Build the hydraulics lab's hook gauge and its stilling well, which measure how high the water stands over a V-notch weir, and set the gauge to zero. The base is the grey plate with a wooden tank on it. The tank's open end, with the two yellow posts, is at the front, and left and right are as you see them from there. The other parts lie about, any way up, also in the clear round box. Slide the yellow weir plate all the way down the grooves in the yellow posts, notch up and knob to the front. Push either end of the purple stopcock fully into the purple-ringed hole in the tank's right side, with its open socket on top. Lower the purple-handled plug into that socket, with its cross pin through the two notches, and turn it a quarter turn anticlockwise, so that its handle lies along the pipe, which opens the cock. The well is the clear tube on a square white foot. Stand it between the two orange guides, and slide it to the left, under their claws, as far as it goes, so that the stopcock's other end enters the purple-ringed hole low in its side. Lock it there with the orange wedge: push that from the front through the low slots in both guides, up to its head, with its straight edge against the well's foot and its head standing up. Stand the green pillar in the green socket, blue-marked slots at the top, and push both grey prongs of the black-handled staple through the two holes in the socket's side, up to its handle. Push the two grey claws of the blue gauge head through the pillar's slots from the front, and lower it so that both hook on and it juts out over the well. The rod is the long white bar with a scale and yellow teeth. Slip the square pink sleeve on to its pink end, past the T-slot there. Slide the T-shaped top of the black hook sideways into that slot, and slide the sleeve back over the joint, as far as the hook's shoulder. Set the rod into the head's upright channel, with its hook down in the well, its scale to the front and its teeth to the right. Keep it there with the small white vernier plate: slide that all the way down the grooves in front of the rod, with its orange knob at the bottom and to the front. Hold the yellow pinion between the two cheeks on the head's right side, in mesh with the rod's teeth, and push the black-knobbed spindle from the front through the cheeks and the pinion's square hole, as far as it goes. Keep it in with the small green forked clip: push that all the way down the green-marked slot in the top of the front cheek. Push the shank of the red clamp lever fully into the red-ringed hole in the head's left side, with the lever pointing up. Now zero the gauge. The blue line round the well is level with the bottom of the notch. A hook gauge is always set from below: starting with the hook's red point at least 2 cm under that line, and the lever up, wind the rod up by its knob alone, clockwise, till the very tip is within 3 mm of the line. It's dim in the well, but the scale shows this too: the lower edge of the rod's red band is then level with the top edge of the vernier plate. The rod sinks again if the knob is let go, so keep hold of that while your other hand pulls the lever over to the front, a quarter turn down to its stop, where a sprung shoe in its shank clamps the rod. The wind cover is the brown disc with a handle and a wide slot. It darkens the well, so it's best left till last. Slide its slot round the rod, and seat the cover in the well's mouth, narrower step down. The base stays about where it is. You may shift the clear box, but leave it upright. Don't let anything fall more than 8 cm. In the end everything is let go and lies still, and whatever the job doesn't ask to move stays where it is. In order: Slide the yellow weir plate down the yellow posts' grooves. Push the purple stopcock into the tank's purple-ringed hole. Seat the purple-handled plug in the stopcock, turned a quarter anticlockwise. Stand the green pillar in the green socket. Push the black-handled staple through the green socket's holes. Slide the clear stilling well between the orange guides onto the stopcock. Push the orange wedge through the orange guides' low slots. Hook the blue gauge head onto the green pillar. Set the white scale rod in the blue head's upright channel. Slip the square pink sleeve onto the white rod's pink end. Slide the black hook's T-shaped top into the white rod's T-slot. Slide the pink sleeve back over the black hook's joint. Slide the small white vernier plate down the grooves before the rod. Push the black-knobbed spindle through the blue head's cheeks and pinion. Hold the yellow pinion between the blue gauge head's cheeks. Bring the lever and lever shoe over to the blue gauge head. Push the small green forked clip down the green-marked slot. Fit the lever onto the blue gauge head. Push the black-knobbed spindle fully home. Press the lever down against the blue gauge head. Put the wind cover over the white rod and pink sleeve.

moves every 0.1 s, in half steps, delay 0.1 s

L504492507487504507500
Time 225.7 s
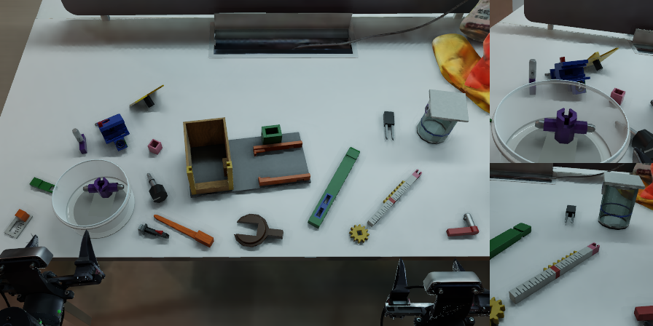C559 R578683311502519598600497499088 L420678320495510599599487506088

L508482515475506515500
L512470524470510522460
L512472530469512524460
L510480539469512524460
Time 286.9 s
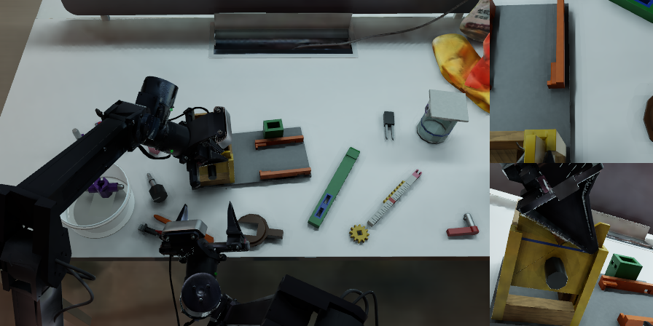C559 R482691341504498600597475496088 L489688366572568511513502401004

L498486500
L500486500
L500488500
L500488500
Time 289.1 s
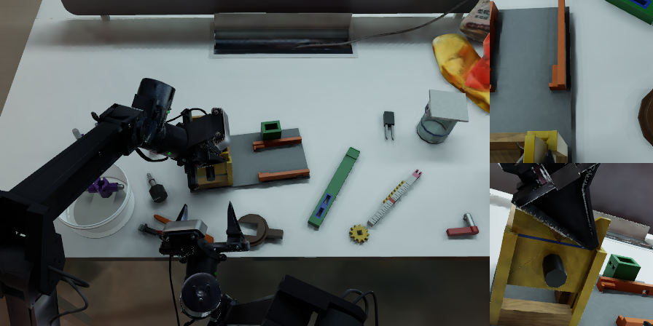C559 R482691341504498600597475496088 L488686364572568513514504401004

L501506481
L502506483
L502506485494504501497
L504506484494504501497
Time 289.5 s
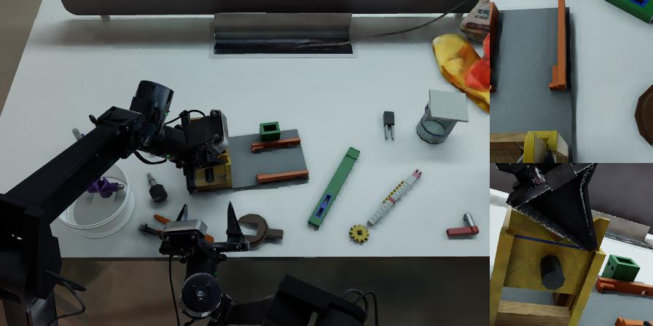C559 R482691341504498600597475496088 L488686363572568514515504401004

L504506484494504501497
L503506487
L503506489
L501506489
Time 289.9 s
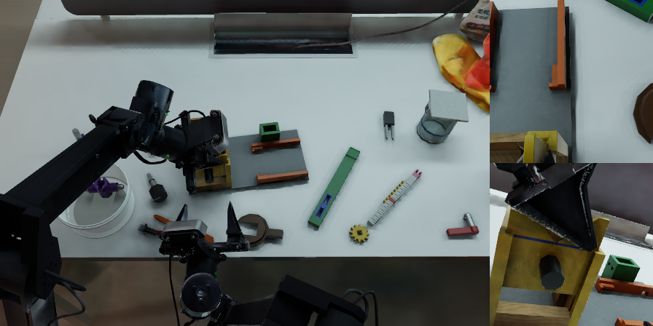C559 R482691341504498600597475496088 L488686363572569513514504401004

L502504491
L502504491
L502504493
L502504493
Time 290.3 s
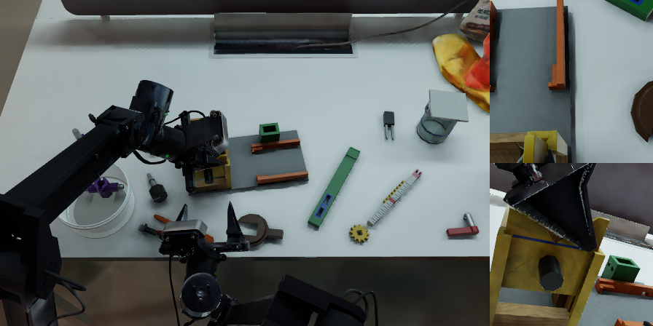C559 R482691341504498600597475496088 L488686362571569512514504401004

L502504493
L503504495
L503504495
L503504495
L503504495
L503502495
L503502495
L503502495
L503502497
L503502497
L503502497
L503502497
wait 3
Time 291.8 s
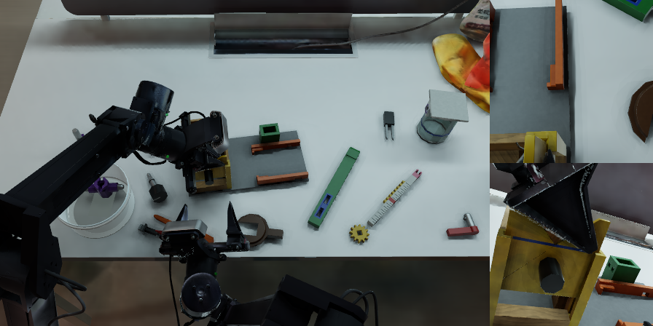C559 R482691341504498600597475496088 L488686362572569512514503401004

hold
L500500500
L500500500500504500498
L500502500500508500497
L498502500502510500497
L498502499502510500497
L496502501504510499497
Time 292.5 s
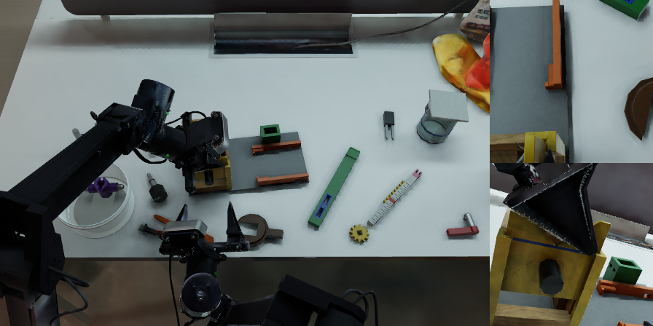C559 R482691341504498600597475496088 L488687362572569508510501401004

L497500503504506499497
L495500505
L495500505504502499514
L495500505504502501509
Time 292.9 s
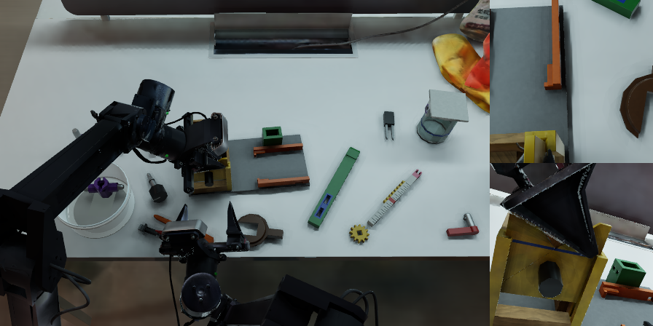C559 R482691341504498600597475496088 L488687361573568506507501400005

L496500507502500501506
L493498514503496503500
L493496514503496503500
L493498512505496503500
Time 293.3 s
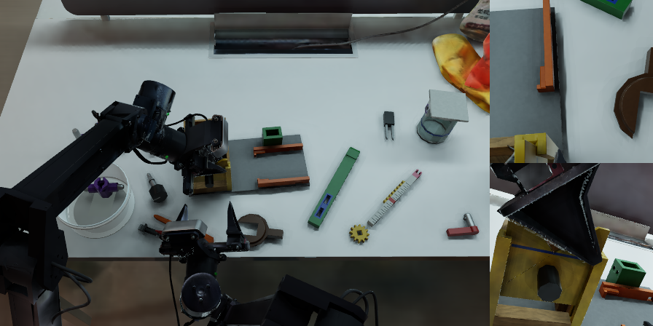C559 R482691341504498600597475496088 L488687360573568504505500400014

L493498512505496503500
L493498512505496503500
L494498510
L496498507
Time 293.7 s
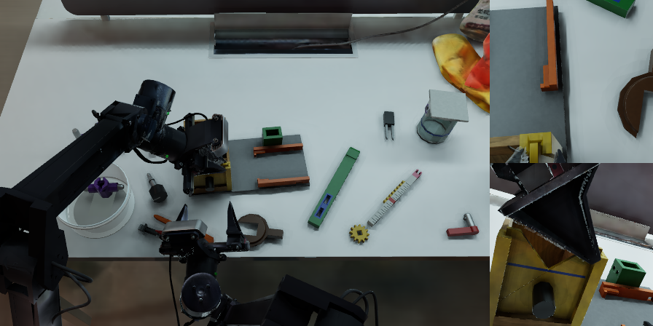C559 R482691341504498600597475496088 L488688361573568505505501400013

L497498505
L499498502
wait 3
R519492495 L487478499
R540484488 L472460497
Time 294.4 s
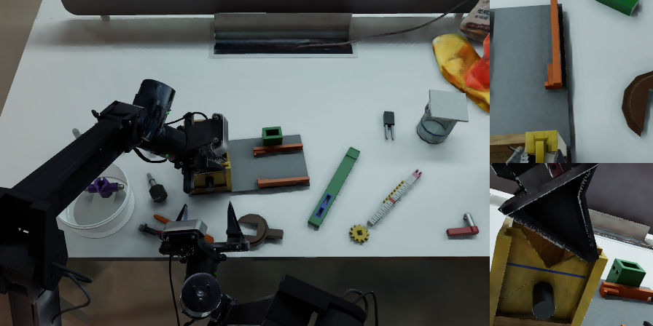C559 R482691341503498600597474496088 L488687361572569506506502400013

R558472485494496501500 L459448494498494500533
R566466485491492504500 L457450492494488501533
R557472488489490505500 L465462490492486502521
R556482486484488504500 L461478491491480504500
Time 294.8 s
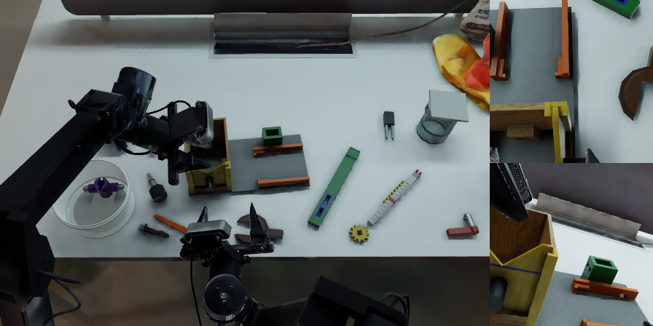C559 R494685338501502600597474499088 L481678361572569510511502401044

R560484483480486503500 L452490491487472507500
R554486486483488504500 L457498492487474507500
R554488484481488505500 L457502494487472507500
R559490481478484503500 L457506492487468507500
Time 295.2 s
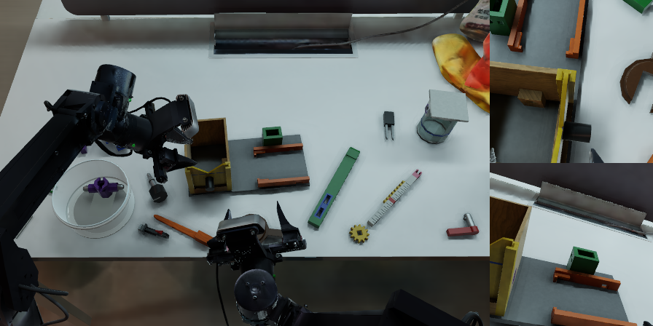C559 R505681335493512599597476509088 L473675360567572517526498404046

R548490486482488502500 L466504496489474507500
R548492486480488503500 L463504499491470506500
R557494481475484500500 L458510496489466507500
R547494488482490502500 L467508498491474506500
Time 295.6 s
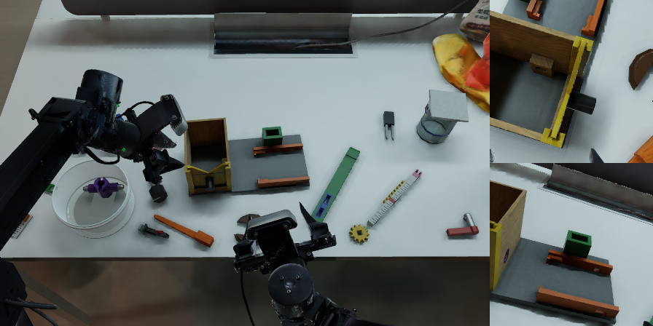C559 R515677331484523596596480520088 L466675359560577523544493410046

R544498487482488501500 L467508500491472506500
R555500482477484500500 L462510497487468507500
R546494484482488501500 L470508497491474506500
R543500483480488501500 L467510498491472506500
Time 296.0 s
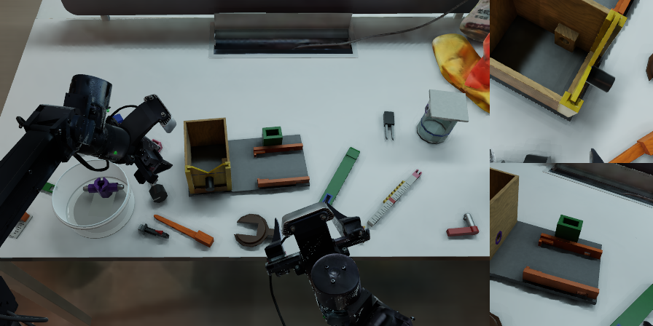C559 R525673329477532592594485529088 L459676358552580529559491420046

R555500480475484500500 L464514497489468507500
R547494484482488501500 L469510500491474506500
R545496482481486499500 L467510500491472506500
R555496480479484499500 L462514495487468507500
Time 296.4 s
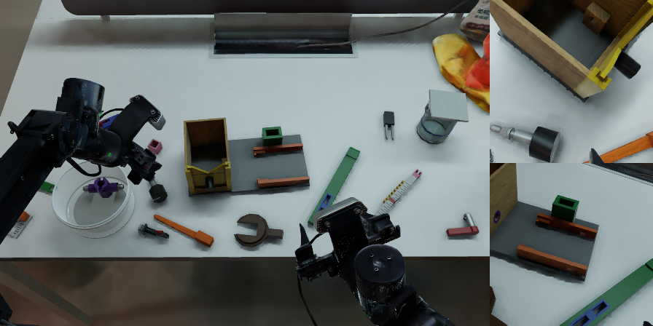C559 R535672326470542585592490537088 L454677358543584533572490432046

R546490484484488500500 L468512496489474507500
R543492481484486500500 L466514494489472507500
R554494478482484501500 L461516493487468507500
R543492483485488500500 L467512494489472507500
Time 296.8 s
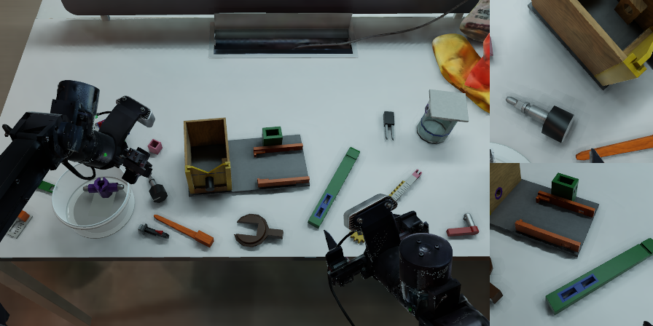C559 R546670323464551579590495544088 L448678357534587535583490446046

R540494479487486499500 L465514492489472507500
R552494478485486500500 L461516491487468507500
R545492482490490501500 L465516492489474507500
R542492479494490501500 L465516492489472507500
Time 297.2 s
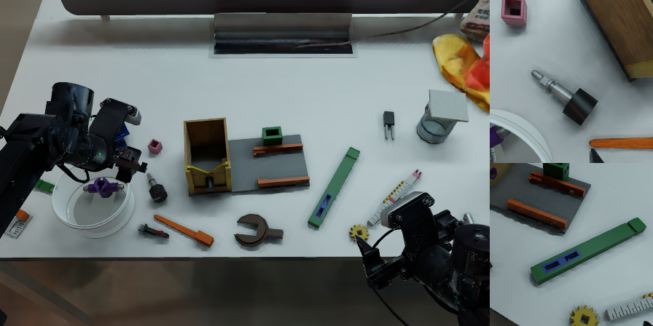C559 R556668320461556573588499548088 L442680356524590536592491462046

R556492477496494501500 L461516491487470507500
R551490481 L461516491490472509500
R546490480498492500500 L459518492490472509500
R548492479498492500500 L461518493489472507500
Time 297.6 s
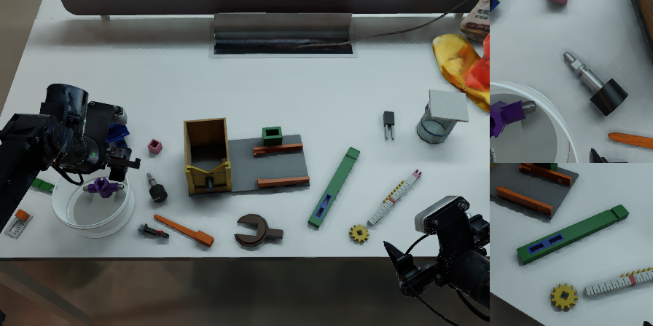C559 R567666317460557571587500549088 L435681355514593535597493479046

R545492480498494500500 L461518491487474507500
R523494486499494502500 L473518492489482505500
R518494489500494502500 L476516494493486504500
R520494491 L474514494493486504500
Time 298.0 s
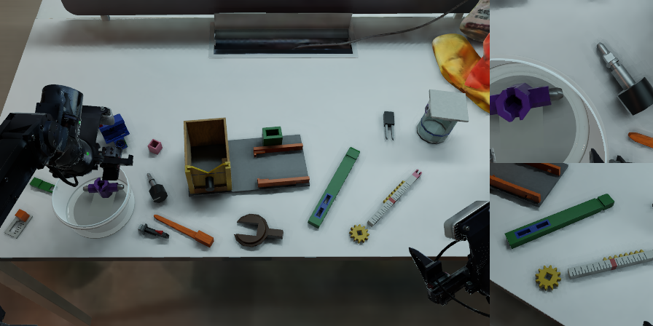C559 R575665314460558571587500549088 L430683354507595532600495493046

R518494491 L472516495493486506500
R513496493 L478516493493488506500
R511496493 L482514494493490504500
R509496496 L482516494493492504500
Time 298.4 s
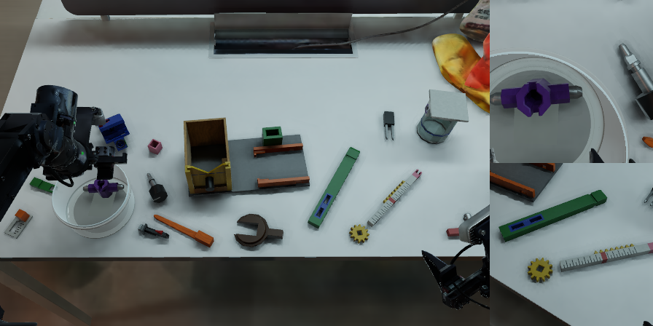C559 R580664313460558571587499550088 L426684354503595531600497500046

R509494496 L482516494493492504500
R507494496 L483512496495492503500
R505494497 L484512496495494503500
R501496498 L488510495495496503500
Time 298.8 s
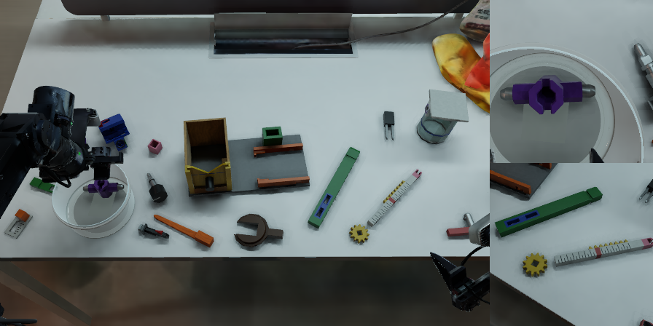C559 R583664312460558571586499550088 L424685354501596529600498505046

R498496499 L495510495
R494496500 L497510497
R494496500 L497508497
R494496500 L497508497
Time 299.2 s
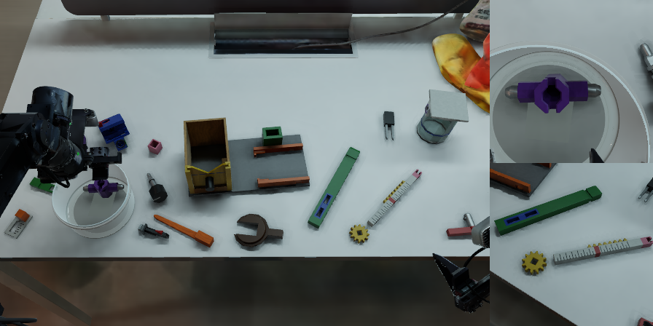C559 R583664312460559570586499551088 L423685353500596528600499506046

R494496500 L498506499
R496496501
hold
hold
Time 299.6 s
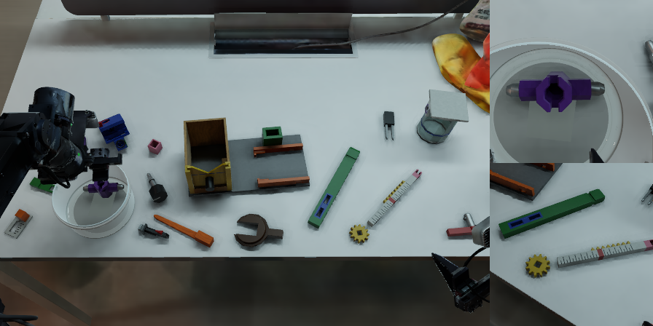C559 R583663312458558570586500551088 L422686353499596527600499506046

hold
hold
L501528506
L501552512
L500556515
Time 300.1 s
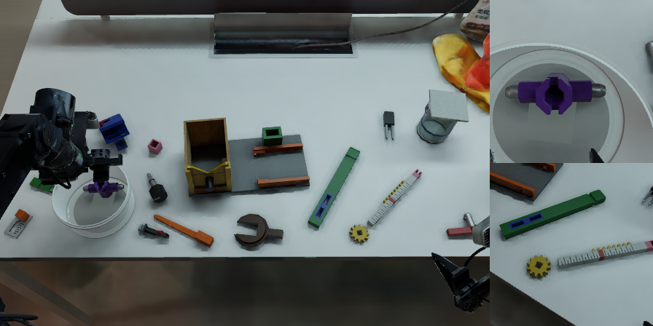C559 R582663312458557570586500551088 L422689353499596527600500506046

L500544516
L500534516
L501532512
L500520508
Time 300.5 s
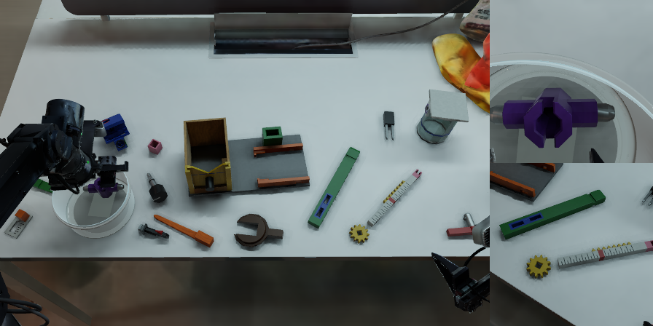C559 R582663312458557570586500551088 L422697355499596526600500506046

L500516508
L500516508
L500518506
L501516504
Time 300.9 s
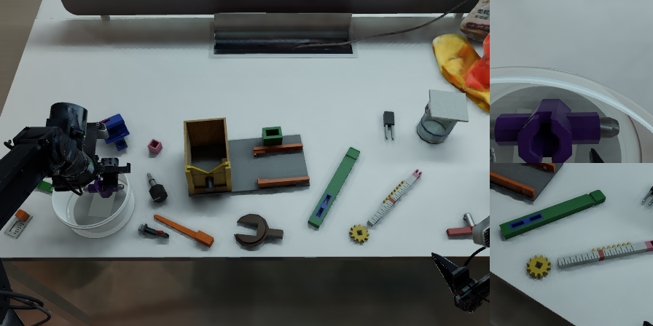C559 R582663312458557570586500551088 L422700357499596527600500506046

L499516504
L500516506
L500514506
L500508502
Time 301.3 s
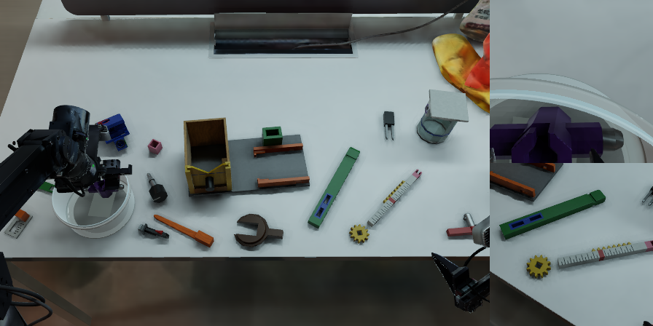C559 R582663312458557570586500551088 L422703357499596527600500506046

hold
L500502500502500501460
L500500502502500501460
L499498502502500500468
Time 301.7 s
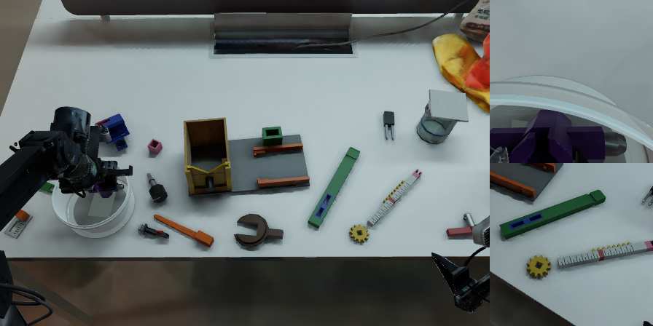C559 R582663312458557570586500551088 L422704357499596527600500506030

L499498502502500500473
L500498502502500500473
L500498502502500500473
hold
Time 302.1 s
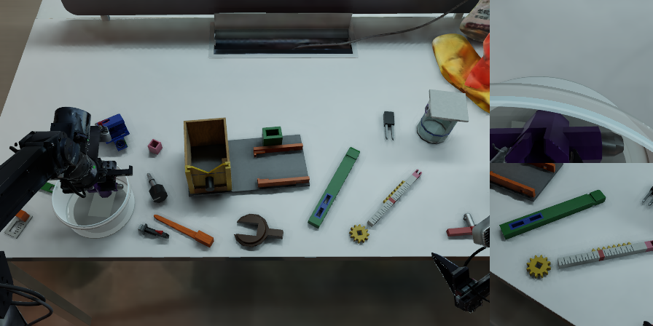C559 R582663312458557570586500551088 L422704358498596527600500506028

hold
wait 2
L500476500
L501452498
L501418498
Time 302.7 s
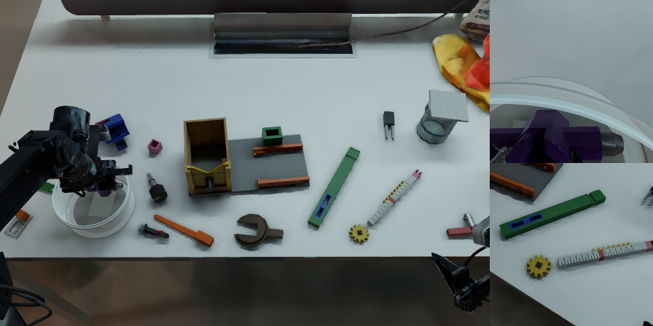C559 R582663312458557570586500551088 L422702358498596528600500506028

L503398495
L528398481496504501490
L555406465494506500490
L573440461494508500490
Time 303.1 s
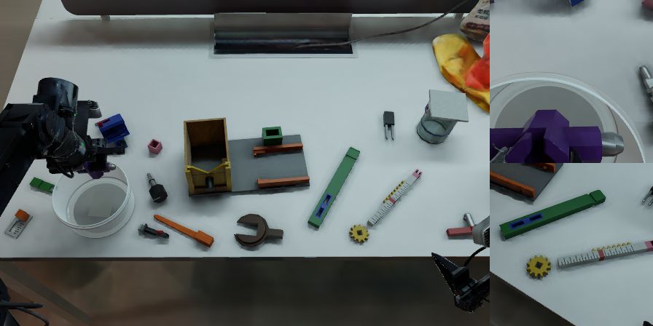C559 R582663312458557570586500551088 L425683358499596530600500505028

L572464465496506499490
L566480469496504501490
L545484480
L546488484498502500490
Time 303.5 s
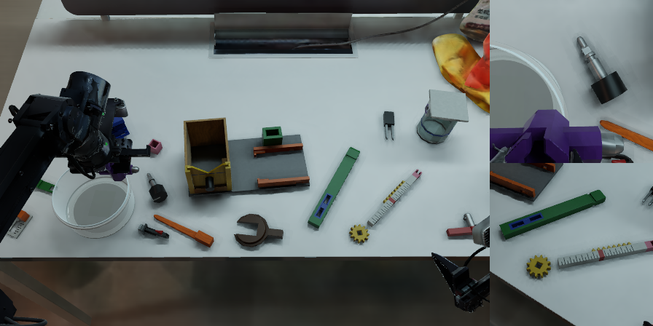C559 R582663312458557570586500551088 L439675352501596528600499499028

L556490484498502500490
L573492479498506500490
L552496485
L547502488497502503490
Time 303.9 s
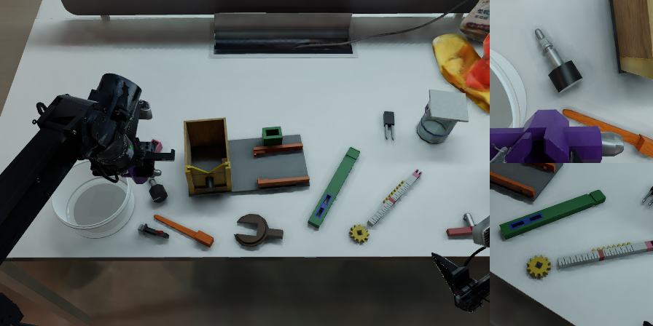C559 R582663312458557570586500551088 L450673349503596528600498496028

L557504488497502503490
L575504485497506503490
L551504489
L548506494499502502490
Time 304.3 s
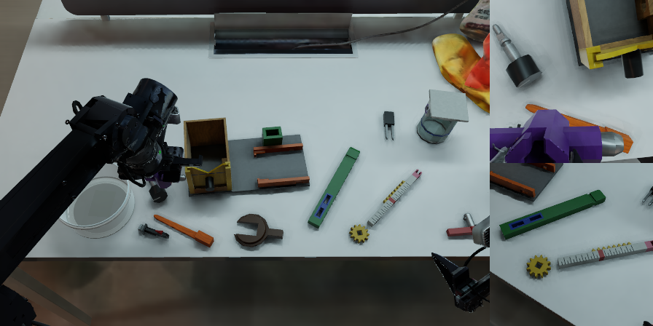C559 R582663312458557570586500551088 L462673347504596527600498492028

L557510496499504502490
L575512493498508500490
L552510493
L549510498496502501490
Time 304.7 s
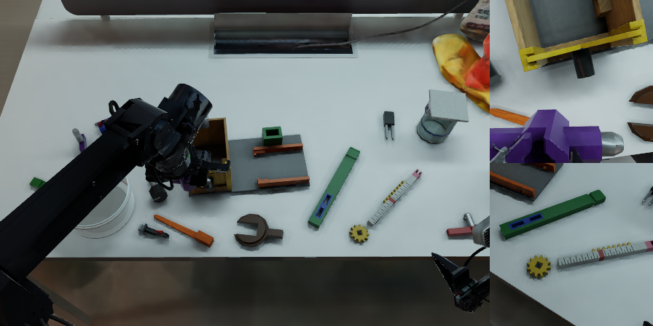C559 R582663312458557570586500551088 L473674346505596527599498488028

L560512499497504503490
L574518500499506502490
L550514495499504502490
L546516501499502502490
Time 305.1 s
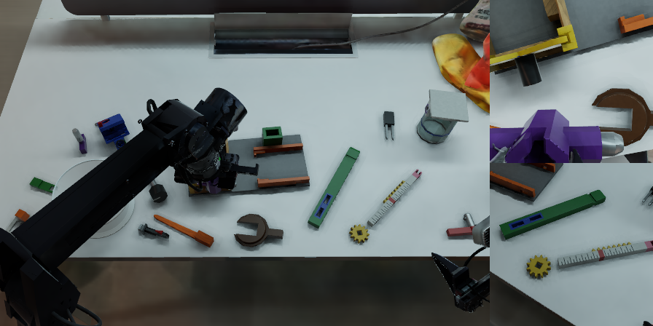C559 R582663312458557570586500551088 L485676346506596526599498484028

L555518505499504502490
L569526505499506504490
L551520497497506503490
L546522501
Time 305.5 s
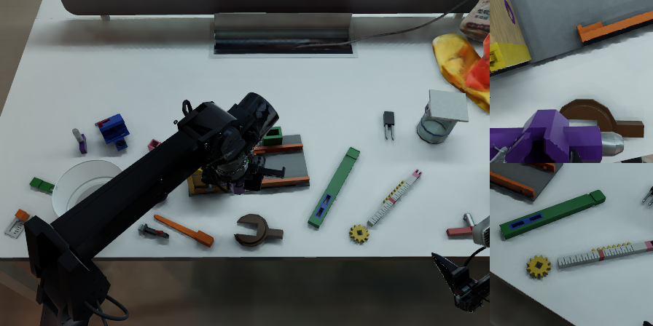C559 R582663312458557570586500551088 L497679347507596526598498480028

L551528506499504502490
L564538509499504502490
L547530498499504504490
L539534500499504502490
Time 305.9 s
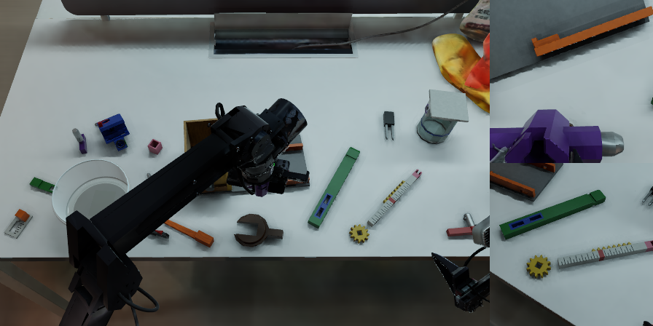C559 R582663312458557570586500551088 L507684348508596525597497478028

L536540505
L539548509499504502490
L528536503
L515530502
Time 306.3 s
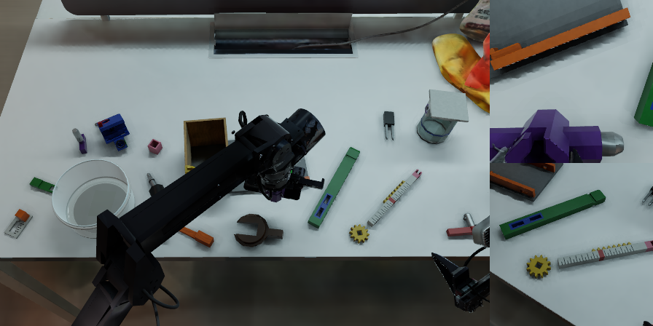C559 R582663312458557570586500551088 L514691349508597524597498476028

L507530502
L505534503
L505526503
L505514503
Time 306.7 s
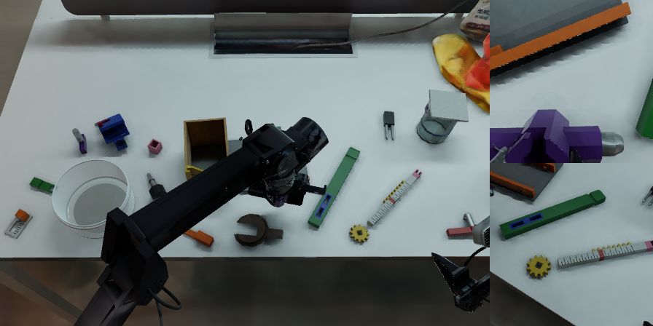C559 R582663312458557570586500551088 L516696349508597524597498475028

L502514501
L502516500
L501516498
L502514500
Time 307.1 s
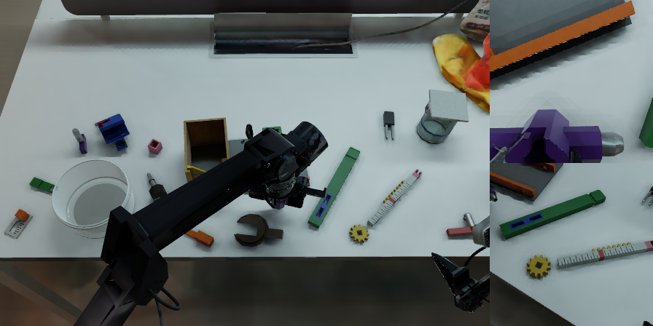C559 R582663312458557570586500551088 L516699349508597524597498475028

L502512500
hold
hold
L500494500
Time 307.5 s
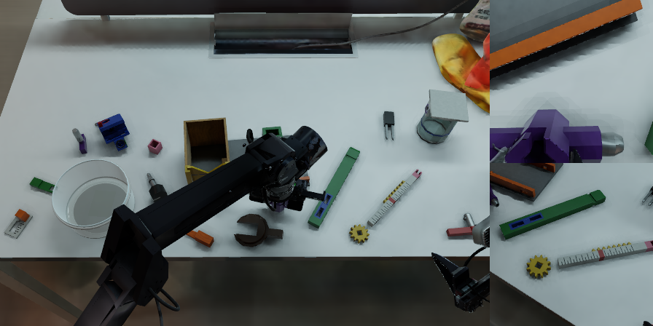C559 R582663312458557570586500551088 L516702349508597524597498475028

L500494500
L500496500
hold
hold
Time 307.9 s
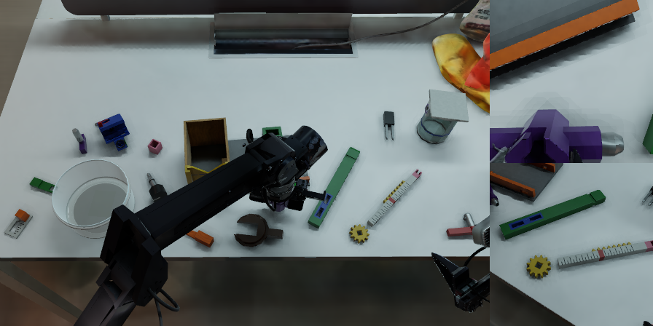C559 R582663312458557570586500551088 L516702349508597524597498475028

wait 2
L500502500
L500506500
L502510500
L501512498
L503512497
L504512499
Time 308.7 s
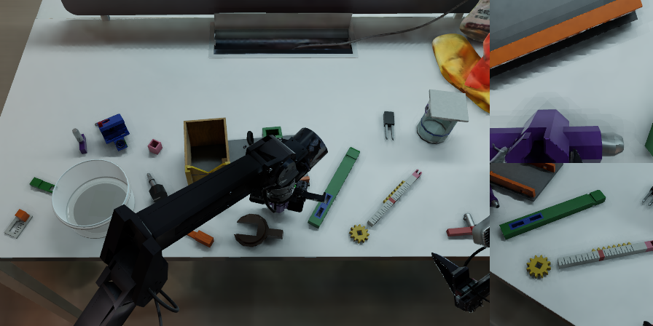C559 R582663312458557570586500551088 L516703349508597524597499475028

L502508501
L500506500
L500506500502500501514
L500504500502500501512
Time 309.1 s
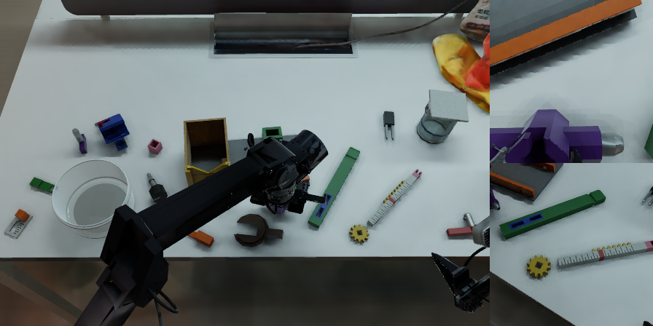C559 R582663312458557570586500551088 L516704349508597524597499475028

L500502502502500500510
hold
hold
hold
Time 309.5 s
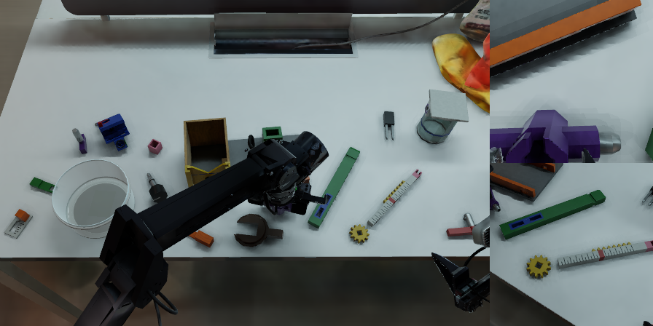C559 R582663312458557570586500551088 L517704349508596525597499475039

hold
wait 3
R493514512493498498460 L499478494
R484528527487496497460 L498456490
R479542540482496494471 L491432488498500500500
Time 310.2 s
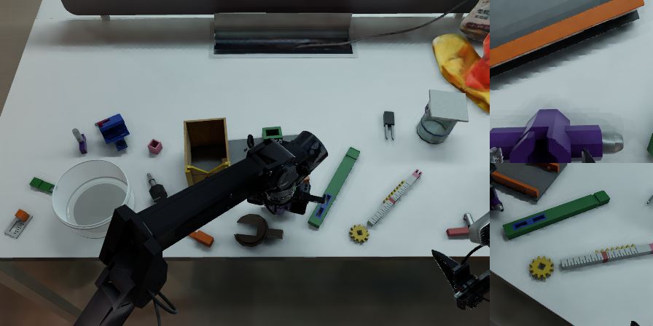C559 R581664313456559568584501554065 L516702349507596525597499475039

R474548546482498492490 L484424486
R479542540483502492500 L480438486495502503500
R475538539486504493500 L460456498492504502500
R468540543488504493500 L442468508490506501500
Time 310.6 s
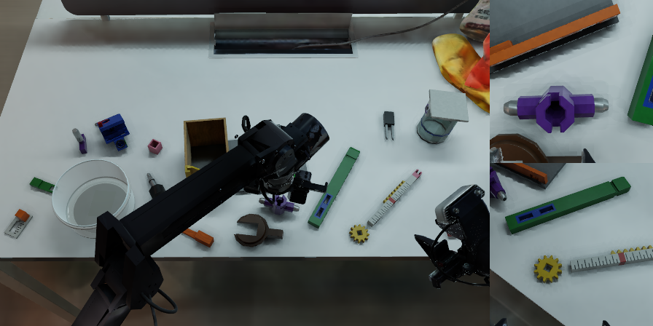C559 R575671321455567560582504557046 L514689347509596525597498474039

R462542545489504490500 L428472516488508501500
R481526530494504493500 L453478512494506500500
R476522529496506493500 L456482505494510500500
R463526532496506493500 L451484502493512496500
